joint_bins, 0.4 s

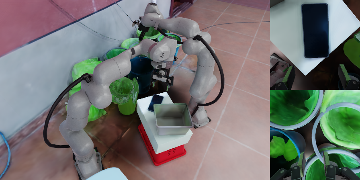R joints 17 12 -4 -86 11 110 -35, 660 -283 419, 18 21 -96, 72 -69 -2, 39. L joints -72 20 -12 -70 -4 79 144, 58 -123 418, -16 18 -97, 74 67 0, 88. Camera -581 374 1236, 62 -30 -72, -44 -90 0

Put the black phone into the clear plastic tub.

127 130 128 130 128 128 127 116 128 128 128 127 128 128 128 255
